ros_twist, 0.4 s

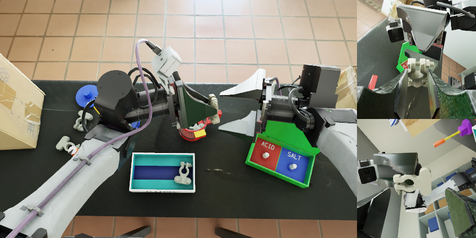R 314 -72 231, 22 95 -20, -53 -6 -85, 86. L 320 -32 246, 25 -97 0, -84 -22 49, 29. Camera 102 30 702, 38 1 -93, 1 -100 0

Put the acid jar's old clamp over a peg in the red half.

right_twist: {linear: {x: 0.006, y: 0.029, z: -0.007}, angular: {x: -0.01, y: 0.00, z: 0.00}}
right_gripper: {position: 0.085}
left_twist: {linear: {x: 0.000, y: 0.000, z: -0.001}, angular: {x: 0.00, y: 0.01, z: 0.00}}
left_gripper: {position: 0.000}
